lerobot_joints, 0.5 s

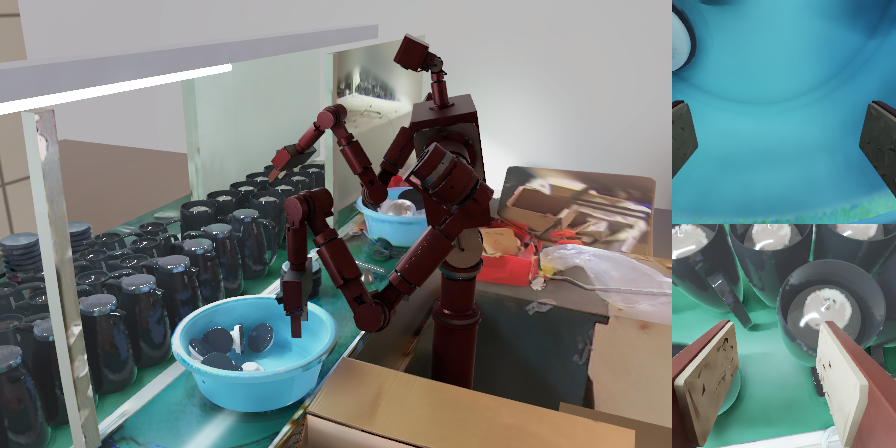R joints -48 112 86 -117 -38 104 11, 541 -275 292, 64 -25 -73, -42 -90 -6, 35. L joints 40 79 -69 -109 -31 140 -36, 329 424 134, -1 2 -100, 1 -100 -2, 74. Camera 63 1705 859, 13 -93 -34, -99 -14 0
{"right_j1.pos": -48.0, "right_j2.pos": 111.7, "right_j3.pos": 85.8, "right_j4.pos": -117.1, "right_j5.pos": -38.1, "right_j6.pos": 103.7, "right_j7.pos": 10.5, "right_grip.pos": 48, "left_j1.pos": 40.4, "left_j2.pos": 79.3, "left_j3.pos": -69.5, "left_j4.pos": -109.1, "left_j5.pos": -31.4, "left_j6.pos": 140.0, "left_j7.pos": -35.8, "left_grip.pos": 100}

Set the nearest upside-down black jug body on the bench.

{"right_j1.pos": -48.2, "right_j2.pos": 104.2, "right_j3.pos": 85.5, "right_j4.pos": -108.6, "right_j5.pos": -30.9, "right_j6.pos": 96.8, "right_j7.pos": 18.8, "right_grip.pos": 28, "left_j1.pos": 40.4, "left_j2.pos": 79.3, "left_j3.pos": -69.5, "left_j4.pos": -109.1, "left_j5.pos": -31.4, "left_j6.pos": 140.0, "left_j7.pos": -35.8, "left_grip.pos": 99}
